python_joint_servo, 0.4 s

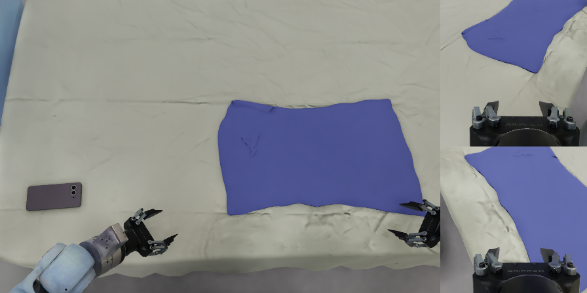R joints -104 26 65 96 18 -8 -64, 346 -452 108, 37 44 -82, 85 -51 10, 69. L joints 72 -31 -14 -129 -28 42 22, 350 114 112, 40 -54 -74, -84 -54 -6, 69. Camera 169 -9 1122, 35 -1 -94, -3 -100 0
right.servo_j([-1.809, 0.454, 1.139, 1.673, 0.319, -0.140, -1.109])
right.gripper.move(0.069)
left.servo_j([1.259, -0.546, -0.250, -2.251, -0.490, 0.735, 0.378])
left.gripper.move(0.069)

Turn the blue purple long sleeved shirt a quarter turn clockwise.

right.servo_j([-0.976, 0.273, 0.309, 1.239, 0.179, 0.198, -1.333])
right.gripper.move(0.046)
left.servo_j([0.135, -0.701, 0.882, -1.931, -0.666, 0.738, 0.427])
left.gripper.move(0.046)
